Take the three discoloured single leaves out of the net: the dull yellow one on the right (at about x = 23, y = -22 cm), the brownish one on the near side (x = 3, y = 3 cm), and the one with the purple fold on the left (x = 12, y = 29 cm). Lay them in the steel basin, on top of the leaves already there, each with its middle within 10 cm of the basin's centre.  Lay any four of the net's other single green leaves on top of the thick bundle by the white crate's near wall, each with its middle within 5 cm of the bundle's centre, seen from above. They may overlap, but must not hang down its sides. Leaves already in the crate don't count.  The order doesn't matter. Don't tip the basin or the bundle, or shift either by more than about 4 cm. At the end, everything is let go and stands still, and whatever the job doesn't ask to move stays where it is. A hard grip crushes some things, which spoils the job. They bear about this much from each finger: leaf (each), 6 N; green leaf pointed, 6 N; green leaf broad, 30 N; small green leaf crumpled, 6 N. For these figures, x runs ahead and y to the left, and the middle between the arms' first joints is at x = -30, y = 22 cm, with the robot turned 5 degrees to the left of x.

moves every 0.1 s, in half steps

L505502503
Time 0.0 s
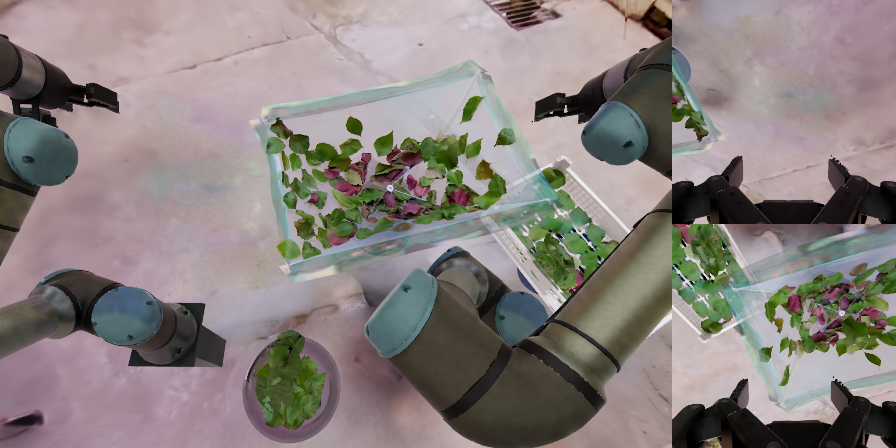C562 R613639387500588547400499502087 L377638391500587548400500500088

L516508512497496497500
L534516526492492494500
L554526539489488489500
L575534548486484487500
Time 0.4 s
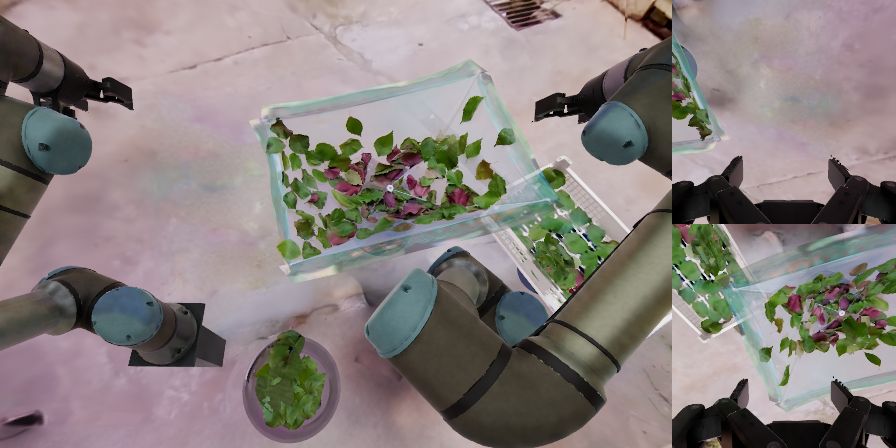C562 R613639387500588547400499502087 L382641394501589545400503496088

L593544554484480486500
L609552558479476485500
L621562558477474485500
L635572555475472486500
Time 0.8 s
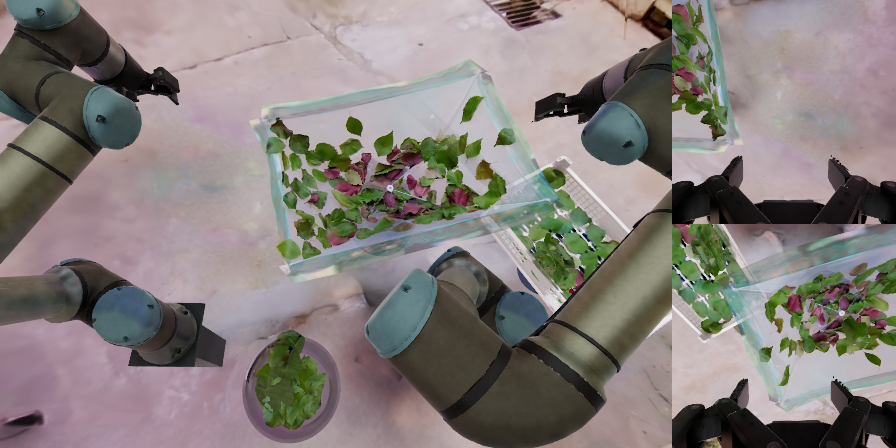C562 R613639387500588547400499502087 L400650404504594534402510481088

L645582546475470490500
L651588536473468493500
L654594527474466497500
L652598517475466500500
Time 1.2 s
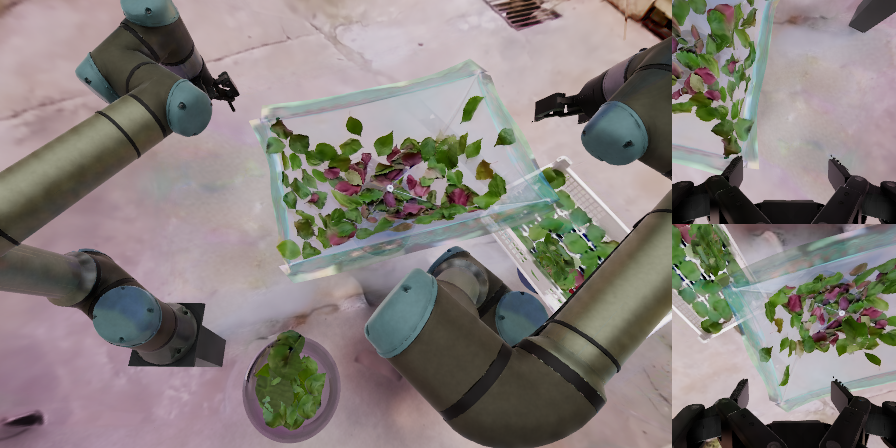C562 R613639387500588547400499502087 L430668412502598517410510458088

L649600505478466502500
L640600495480466503500
L629596486483468507500
L613590482486472508500
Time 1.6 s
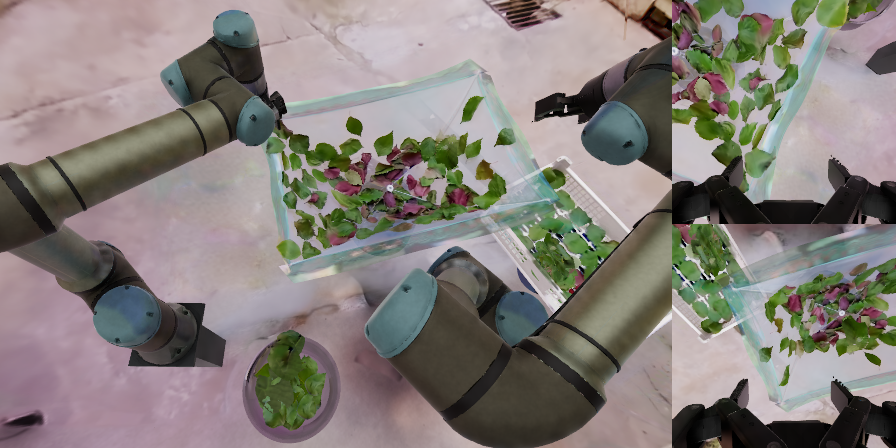C562 R613639387500588547400499502087 L452684411498600506419502441088

L598580480488476508500
L578566481489480507500
L558550484493486506500
L534532489497492503500
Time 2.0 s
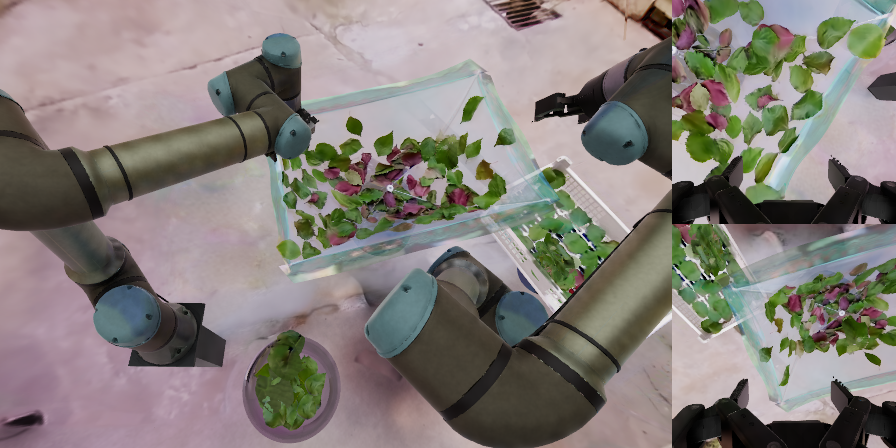C562 R613639387500588547400499502087 L468697407493600499428494431088

L515514494
L506504498
hold
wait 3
L506510500499496502500
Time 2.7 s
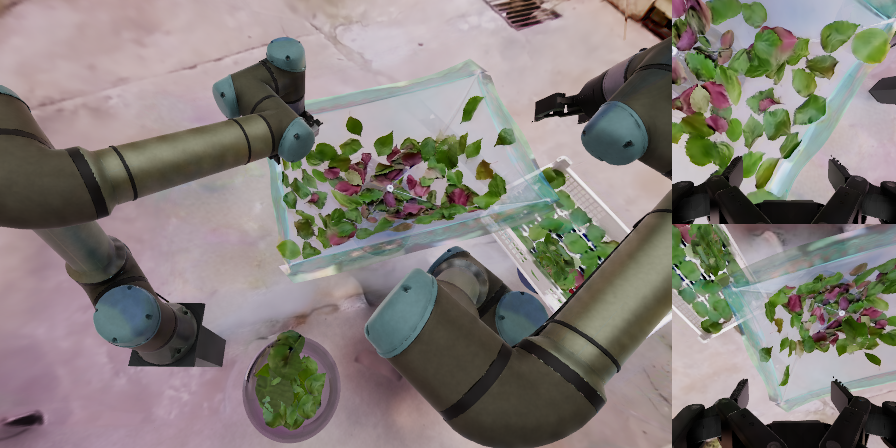C562 R613639387500588547400499502087 L469698407493600499428494430088

L521536501498488507500
L542570501497476513500
L560606498499464519500
L569630496500456523500
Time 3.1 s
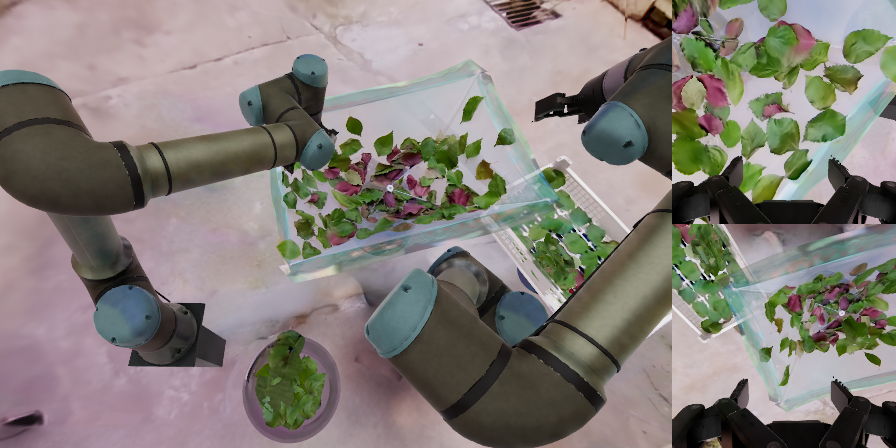C562 R613639387500588547400499502087 L475708407486599496438488422088

L569646488500454525500
L564646483502456524500
L553636480504460524500
L538612481507468519500
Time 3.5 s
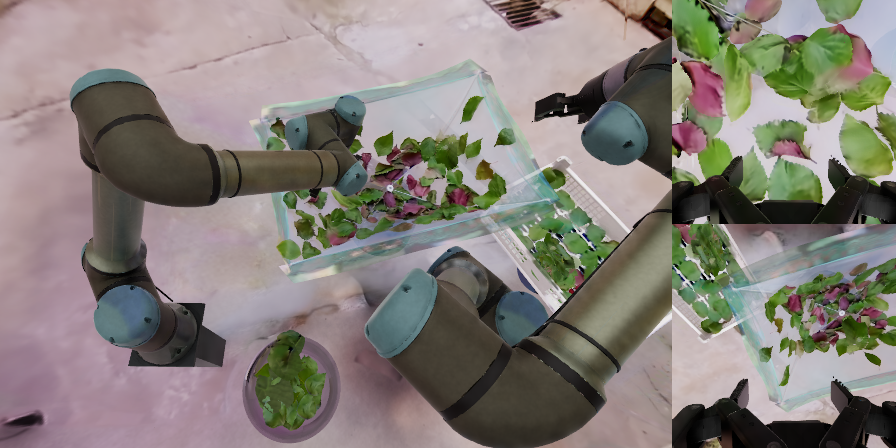C562 R613639387500588547400499502087 L486734404473596491465482408088

L524574487506480513500
L509534494503492505500
L502510499
hold
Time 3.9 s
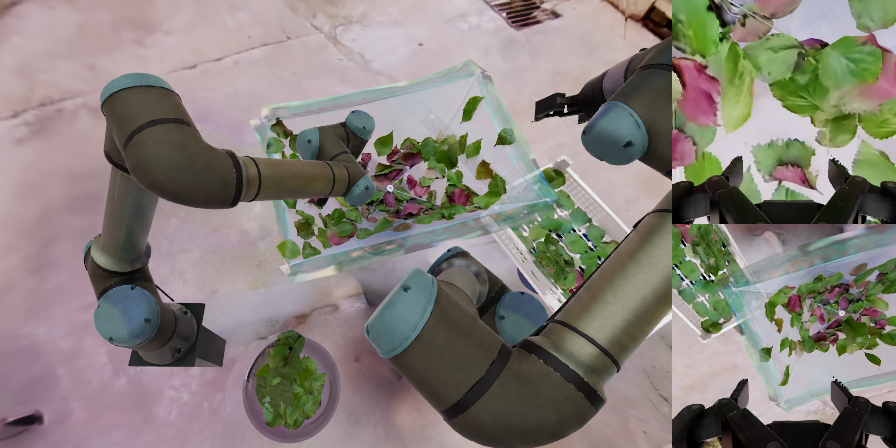C562 R613639387500588547400499502087 L489743402468594491474482405088

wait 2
L494514500
L483542498
L476554496
L483536498
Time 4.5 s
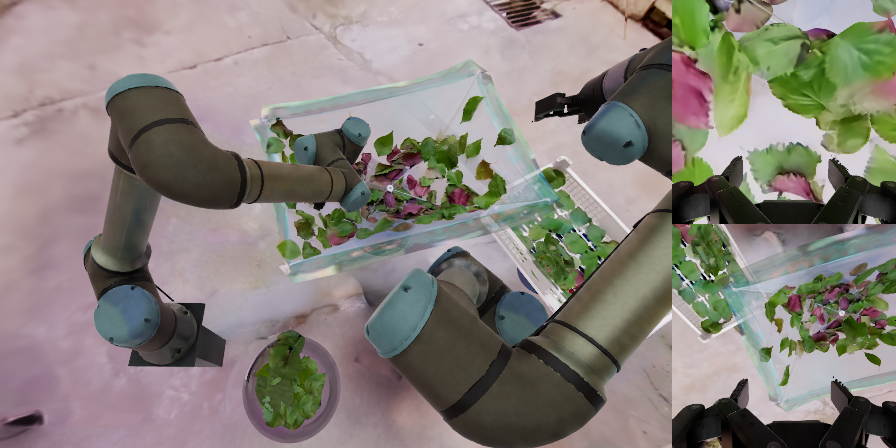C562 R613639387500588547400499502087 L487749402469595491474482405088

L494512500
L498500501
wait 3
L500500500500498500492
L500500500500498500492
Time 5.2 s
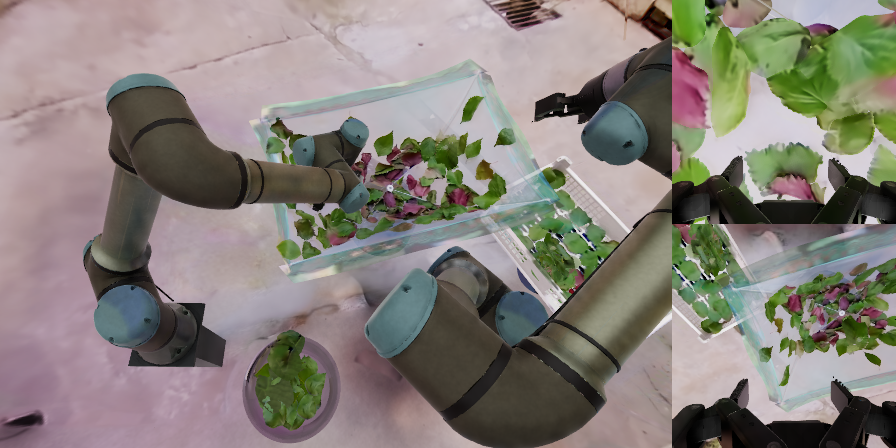C562 R613639387500588547400499502087 L486750402468594491474482405084

hold
hold
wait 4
L500500500500500500495
L500500500500500500495
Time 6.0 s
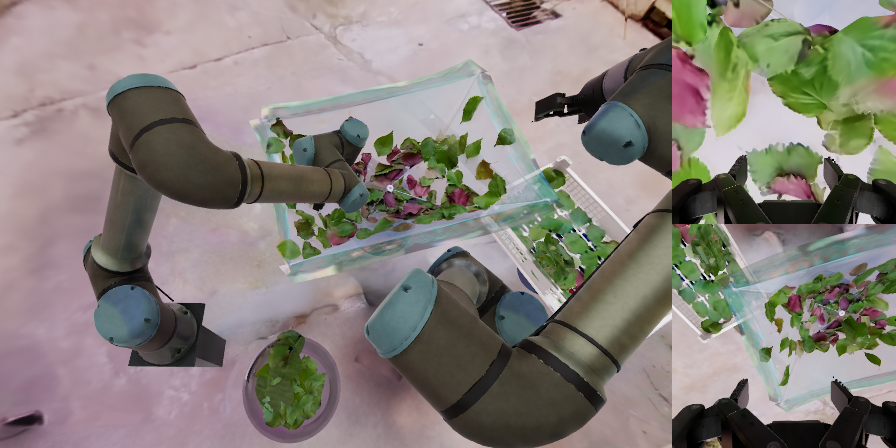C562 R613639387500588547400499502087 L486750402469595491474482405077

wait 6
L501500502
hold
L501502504
L501502504
L501502504
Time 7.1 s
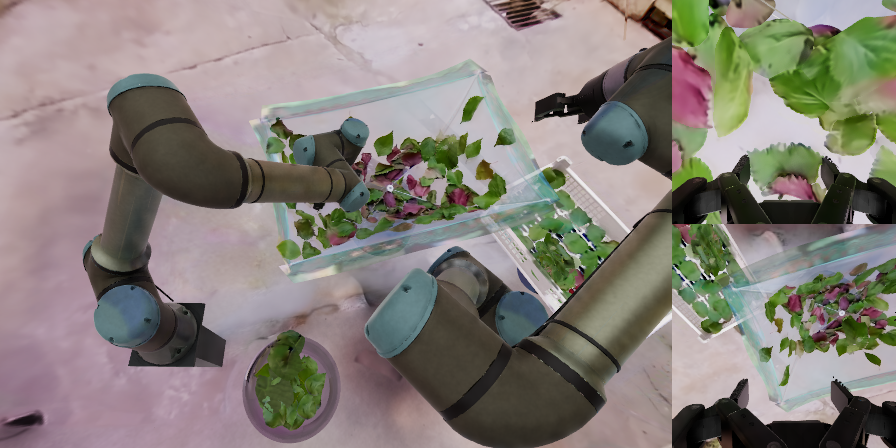C562 R613639387500588547400499502087 L487750402469595491475482405075

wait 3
L500500500
L499500498
L499498496
L499498496
L499496496500502500500
L499496496
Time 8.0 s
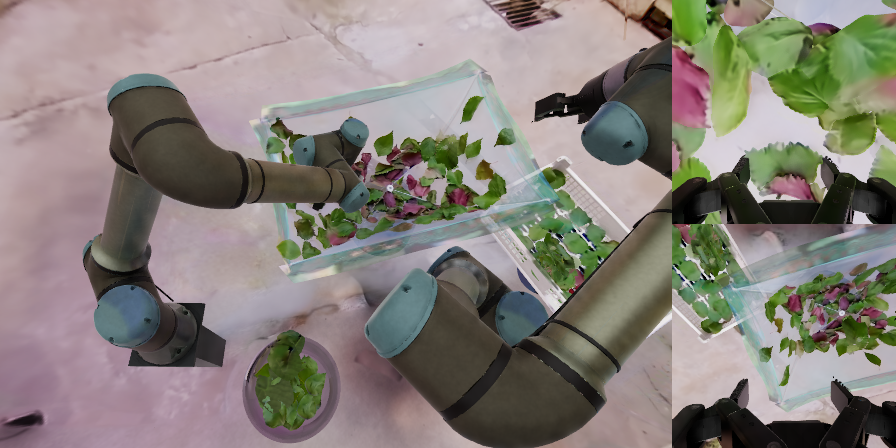C562 R613639387500588547400499502087 L486751402468594491474482405075

L499496496
hold
hold
hold
hold
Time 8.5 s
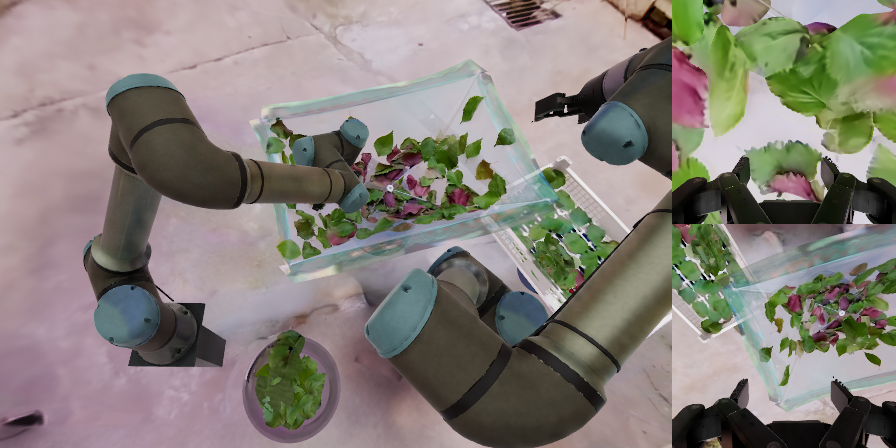C562 R613639387500588547400499502087 L486750402468594491474482405075

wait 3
L500500500500500500506
L500500500500500500506
hold
hold
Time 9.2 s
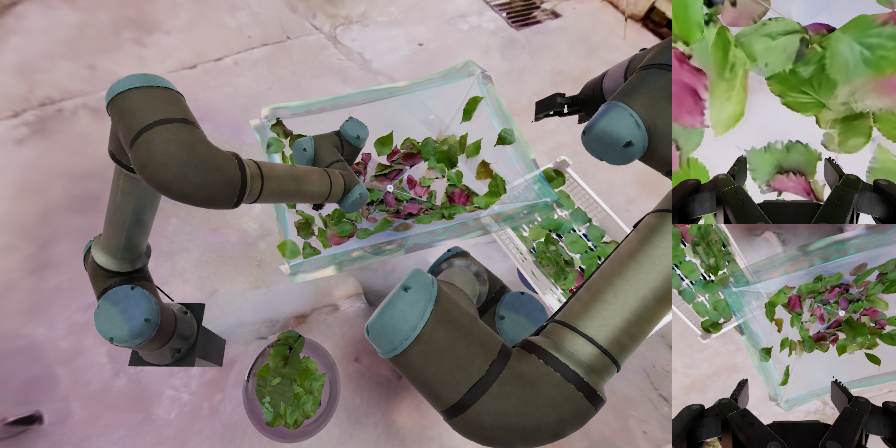C562 R613639387500588547400499502087 L486750402468594491474482405081

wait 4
L500500500500500500506
L500500500500500500506
hold
hold
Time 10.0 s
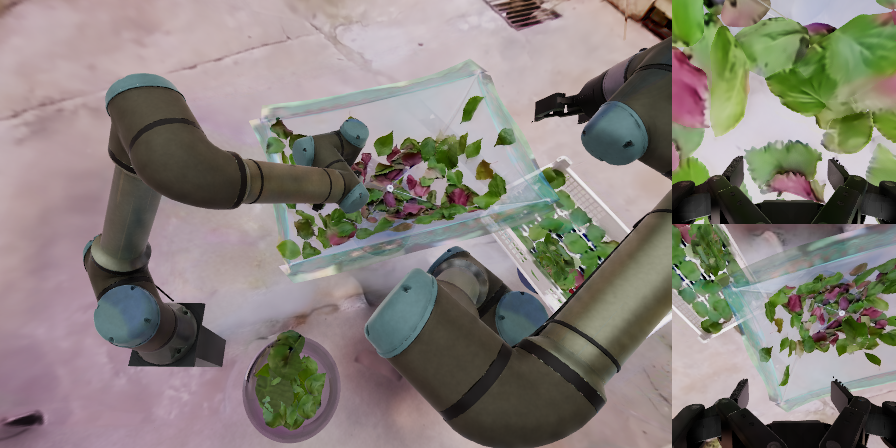C562 R613639387500588547400499502087 L486750402468594491474482405087

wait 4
L500500500500500500492
L500500500500500500492
hold
hold
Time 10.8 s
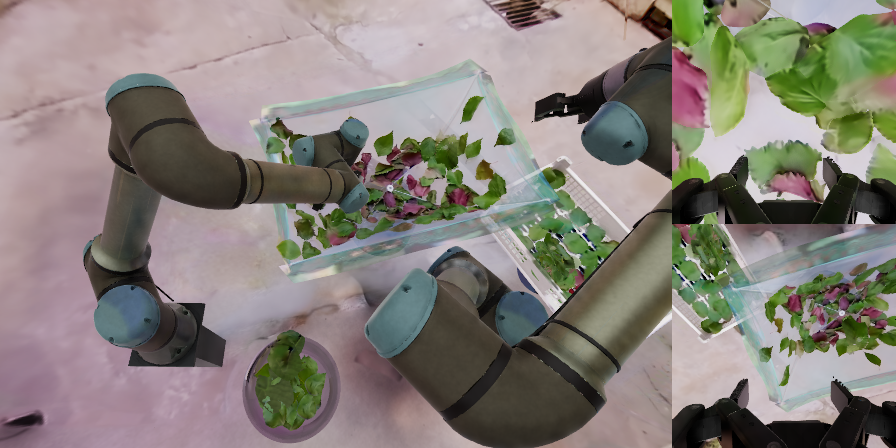C562 R613639387500588547400499502087 L486750402468594491474482405078

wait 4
L500500500500500500494
L500500500500500500494
hold
hold
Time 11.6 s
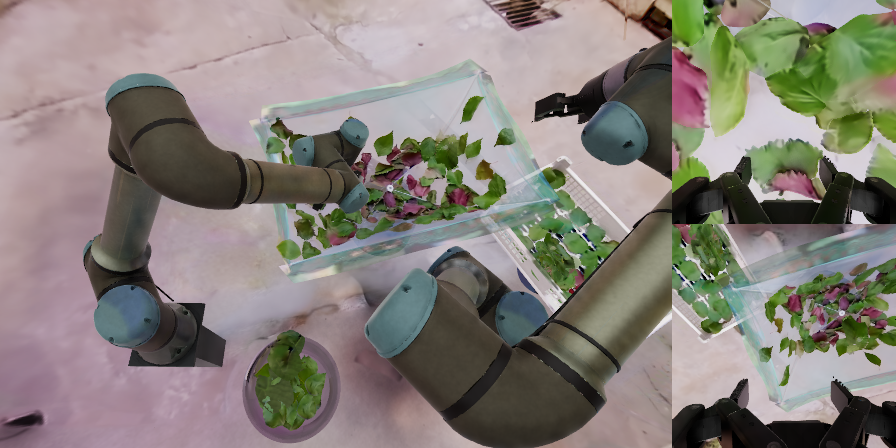C562 R613639387500588547400499502087 L486750402468594491474482405072

hold
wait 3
L498486501
L491458498
L489444497
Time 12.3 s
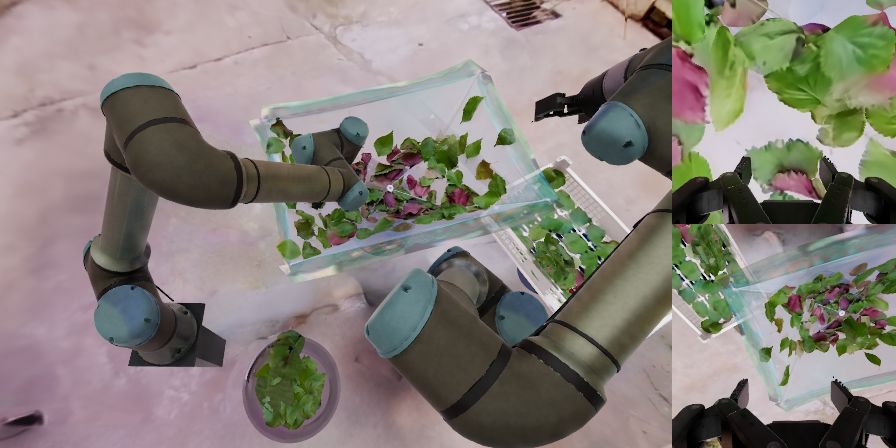C562 R613639387500588547400499502087 L485746401468594491474482405072

L491460498
L496488499
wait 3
L509492494502504499500
L535464468509516494500
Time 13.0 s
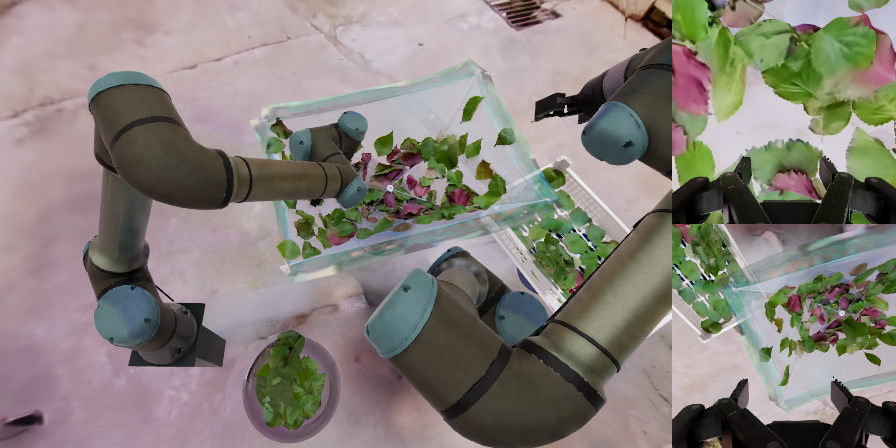C562 R613639387500588547400499502087 L486742400469595492472483405072

L572422431519534485500
L600384388529552476500
L612358354535564468500
L604346327537570461500
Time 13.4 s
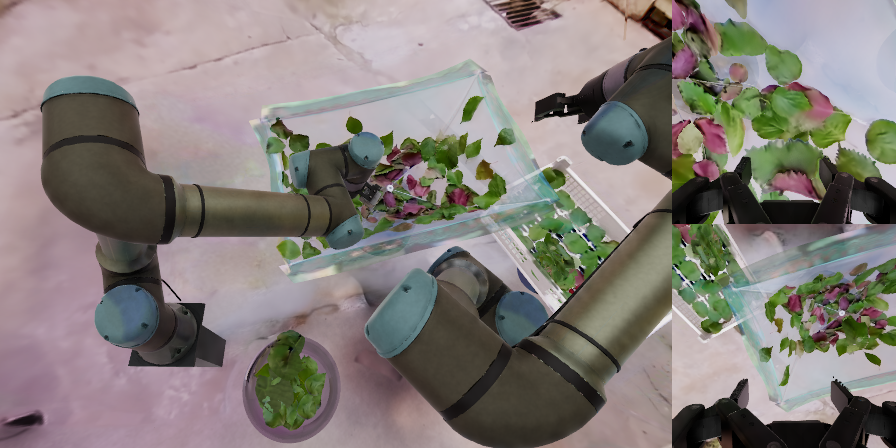C562 R613639387500588547400499502087 L500725384481597513447501415072

L588344313534572458500
L565350311532568456500
L541366323528562457500
L520390350520552459500
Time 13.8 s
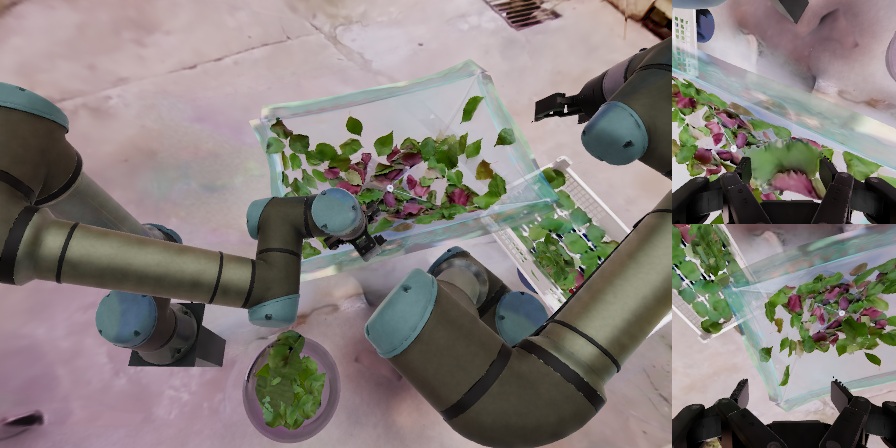C562 R613639387500588547400499502087 L513696347522591534421537452072

L506420384514540467500
L501450427507526479500
L499478467504512491500
L500494492
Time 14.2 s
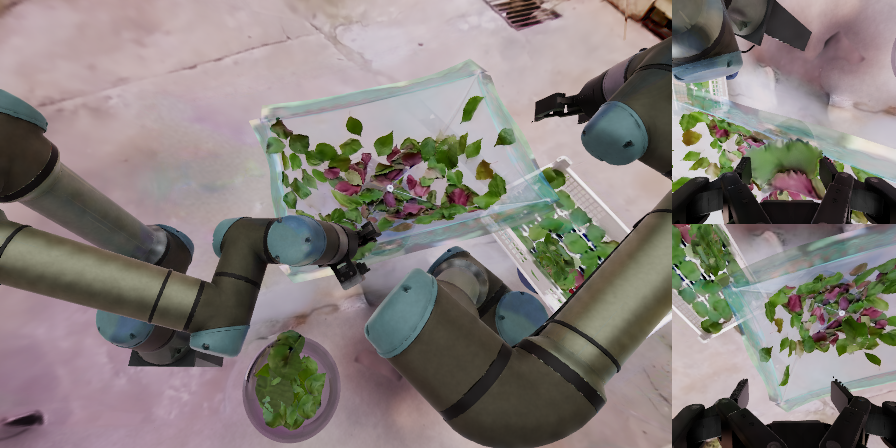C562 R613639387500588547400499502087 L514687335538586534420549466072

hold
hold
hold
L504510493
L515536477499502502500
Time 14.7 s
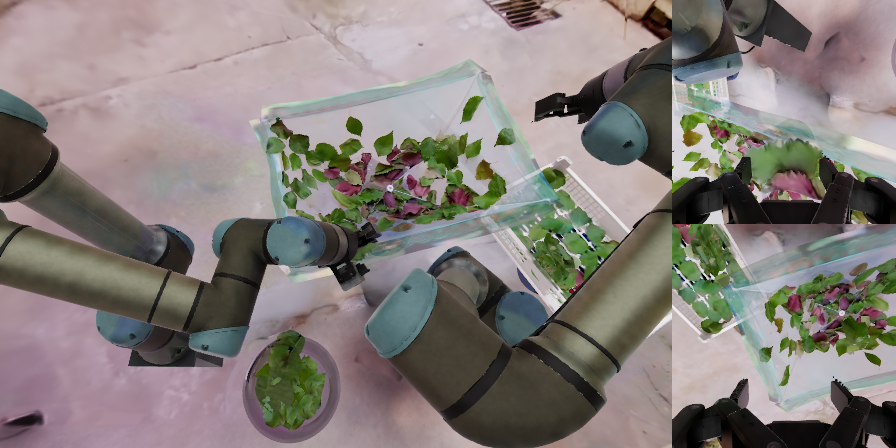C562 R613639387500588547400499502087 L514688334539586534420549466072

L528576451495506505500
L535620424490510511500
L536656401489514513500
L525688386488516516500
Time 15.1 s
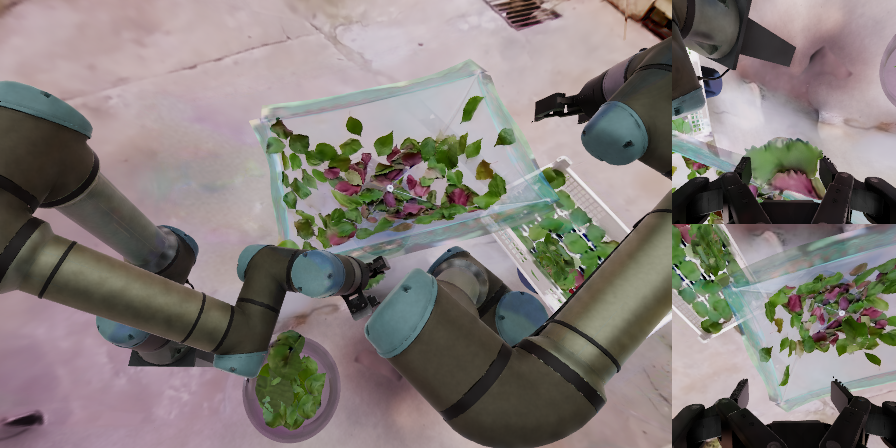C562 R613639387500588547400499502087 L519705323536589528416544468072

L505710374486518516500
L479724369484518519500
L451728370485518521500
L422726380485518523500
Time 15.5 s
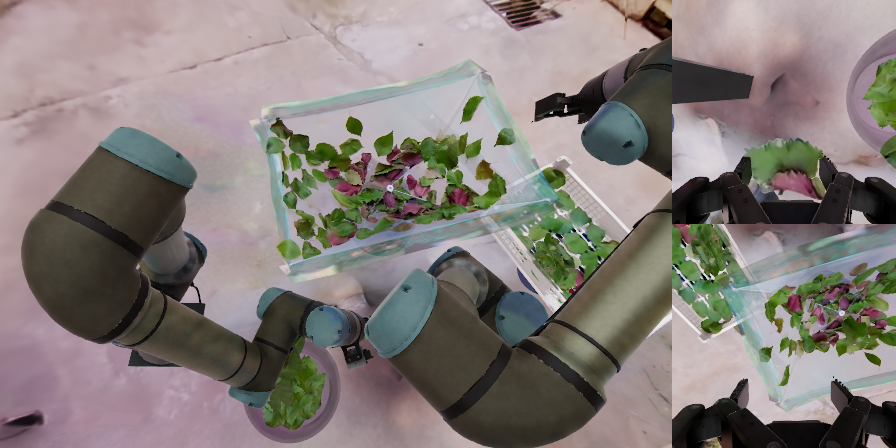C562 R613639387500588547400499502087 L516749297527595514408530476072

L397714395486518525500
L377698413488518524500
L363674431490516523500
L358646451492514523500
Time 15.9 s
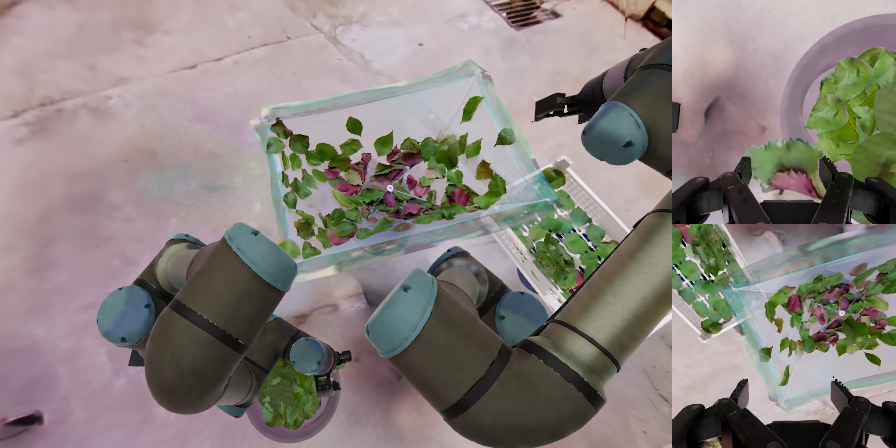C562 R613639387500588547400499502087 L494783282514599505402514485072

L363620467492514523500
L377594481495512520500
L396570491496510516500
L420546497497506511500
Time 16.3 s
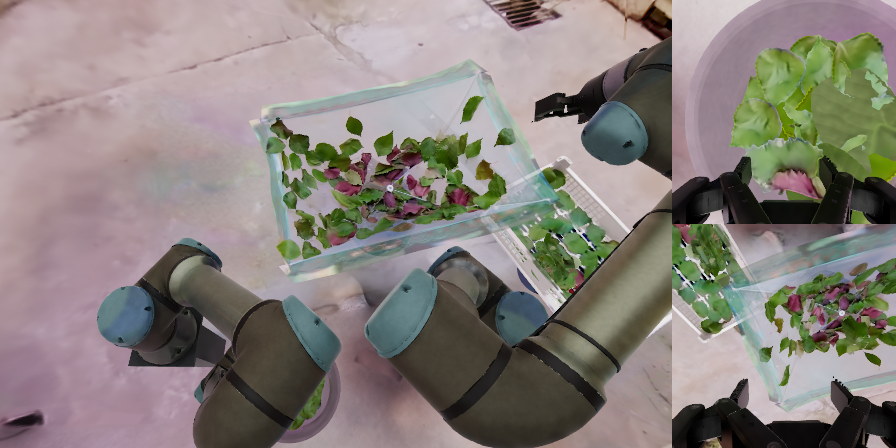C562 R613639387500588547400499502087 L475799278503600501400503491072

L450526499498504507500
L478512502
L494504502
hold
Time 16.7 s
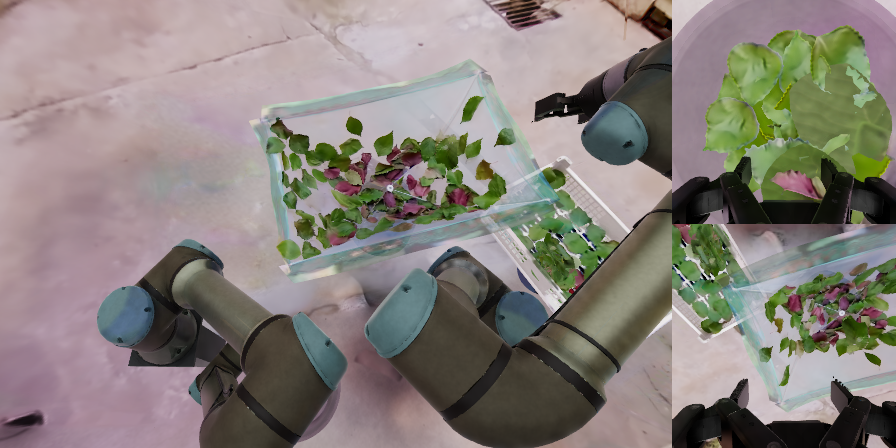C562 R613639387500588547400499502087 L469802278501600500400501493072

hold
hold
L498500501500498500510
L498500501500498500510
L500500500500500500509
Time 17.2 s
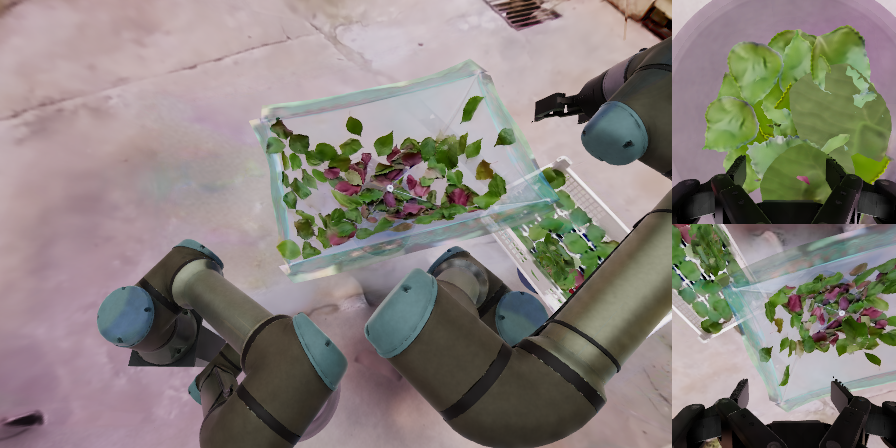C562 R613639387500588547400499502087 L468802278501600500400501492082

hold
hold
hold
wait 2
L508498498498498501500
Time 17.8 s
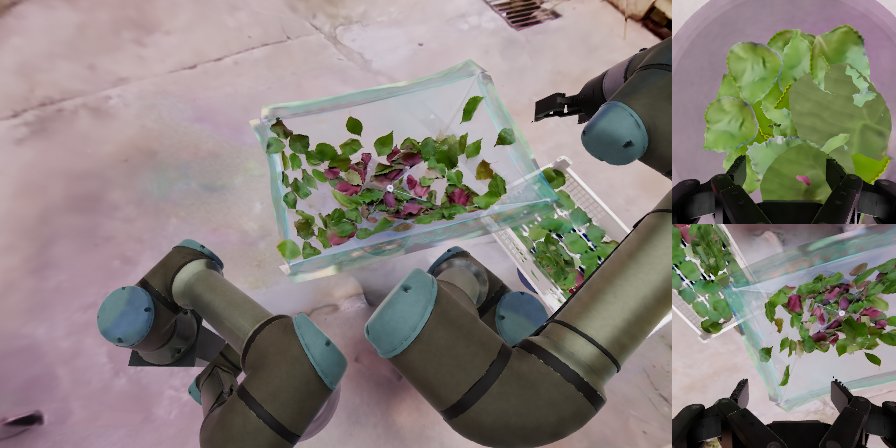C562 R613639387500588547400499502087 L468802278500600500400500493082

L527488493494494500500
L557470489489490499500
L590448488482486495500
L621420494477482492500
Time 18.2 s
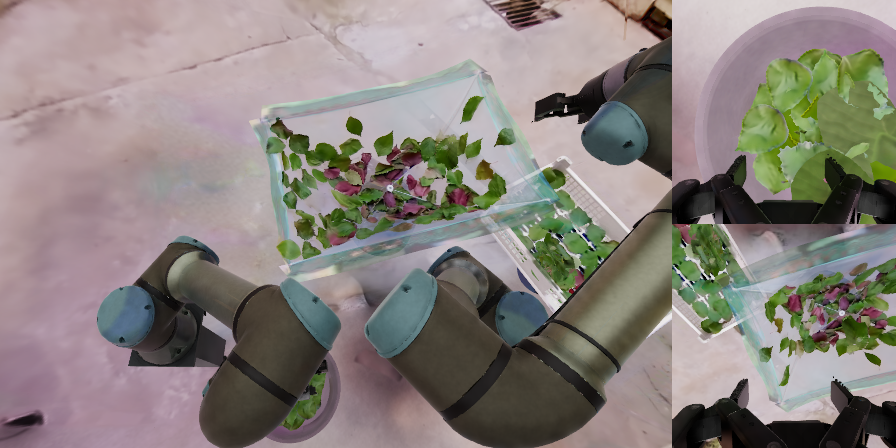C562 R613639387500588547400499502087 L480796277502600492401501486082

L644388511474478488500
L663352535474476486500
L670314568472476481500
L664278601473474476500
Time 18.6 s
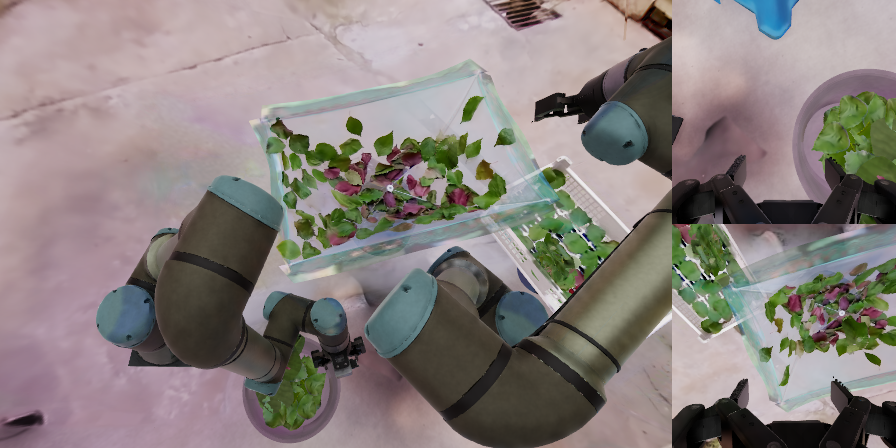C562 R613639387500588547400499502087 L504774282511597479404505472082

L642246634474474472500
L581328594485484481500
L556316607487486481500
L533292624488484478500
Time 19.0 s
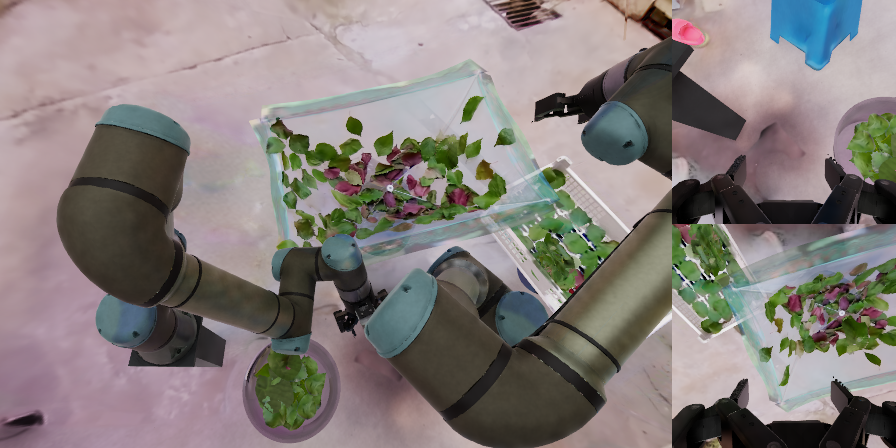C562 R613639387500588547400499502087 L524733304529590469410515458082

L533308613490484478500
L502318607492486479500
L481312607494488479500
L460252637493484473500
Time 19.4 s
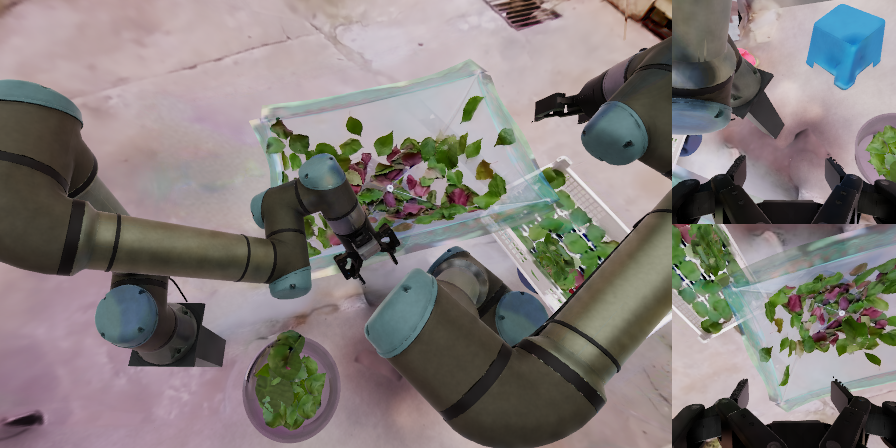C562 R613639387500588547400499502087 L526700323543584468417523450082

L447294603496486476500
L448344574497488482500
L464404543501494489500
L482458519
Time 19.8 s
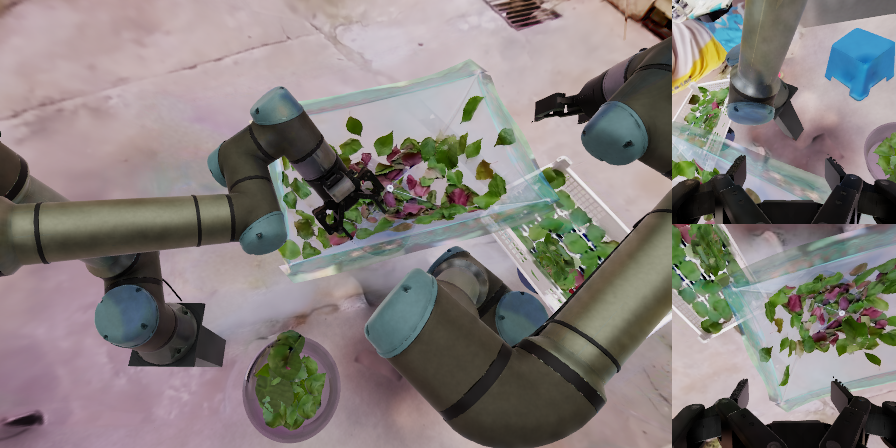C562 R613639387500588547400499502087 L517670339555577470424532443082

L497490505
hold
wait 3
L505506505498500501500
L523522517495500505500
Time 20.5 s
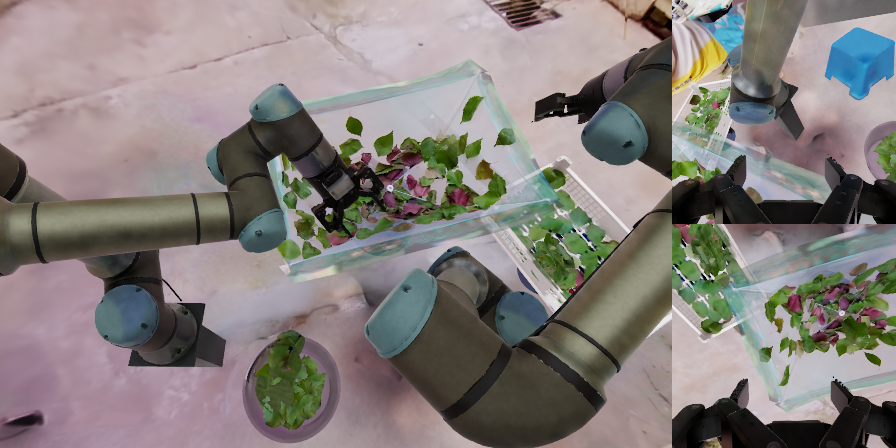C562 R613639387500588547400499502087 L517669340555578470424532443082

L547544535489500511500
L570572554484500517500
L583598571478498518500
L589626586476498519500
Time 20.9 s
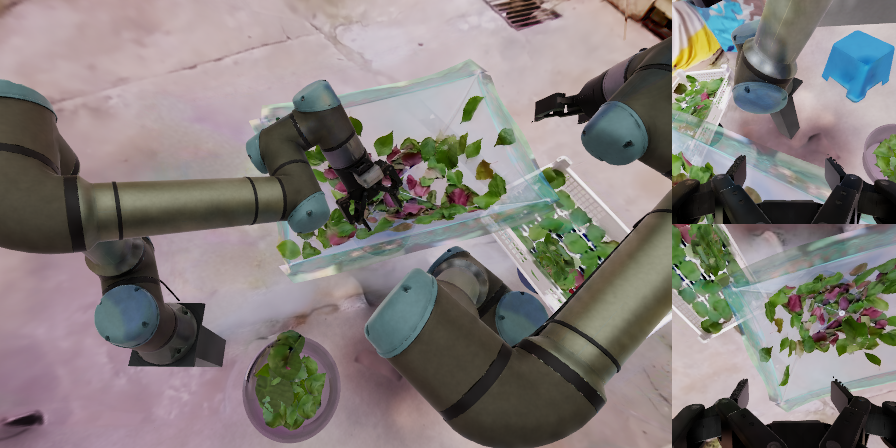C562 R613639387500588547400499502087 L530682350548579462422518440082

L584648595472496520500
L575664600472496520500
L561674597470494519500
L545670591473494516500
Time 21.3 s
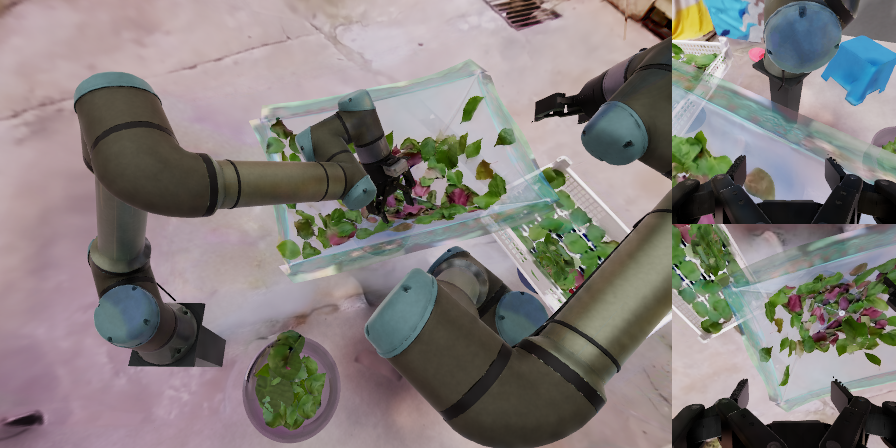C562 R613639387500588547400499502087 L543711367540576449423498436082

L529654577475494513500
L516624560480496510500
L507580535487498506500
L502538516
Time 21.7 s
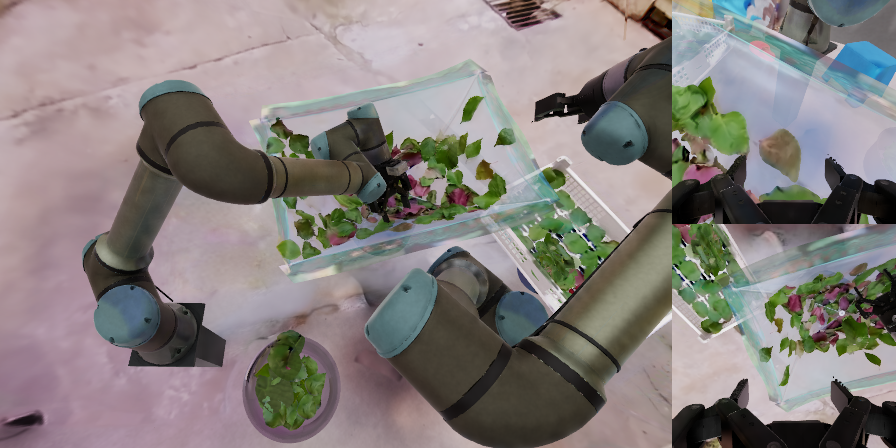C562 R613639387500588547400499502087 L546731377537572442425487436082

L501512502
hold
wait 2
L508514490
L519540470
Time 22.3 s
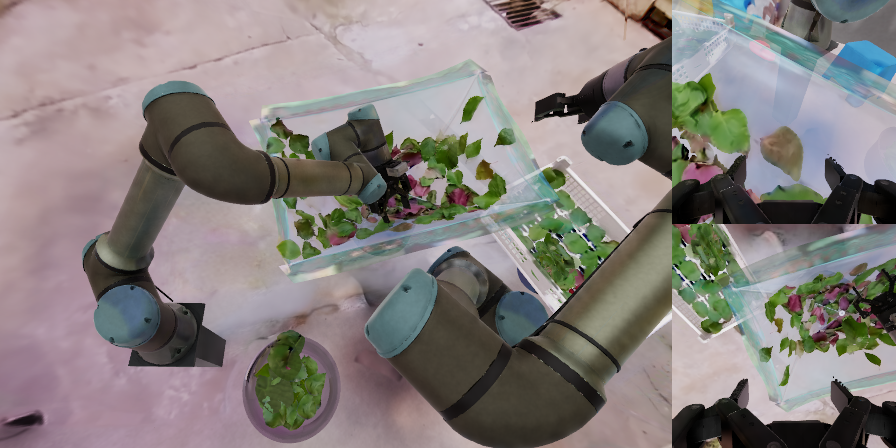C562 R613639387500588547400499502087 L546732377537572442425487436082

L525550462
L516534473
L504510493
hold
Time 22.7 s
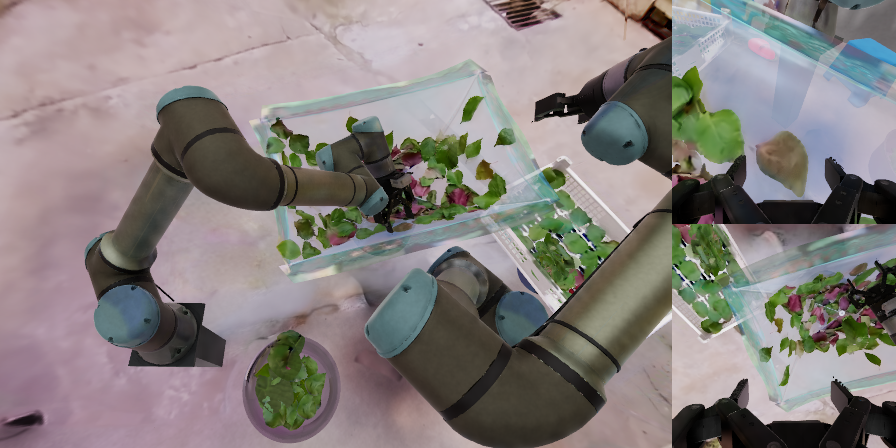C562 R613639387500588547400499502087 L549739373537572442425486436082

hold
hold
L500500500500498500487
L500500500500498500487
L500500500500500500488
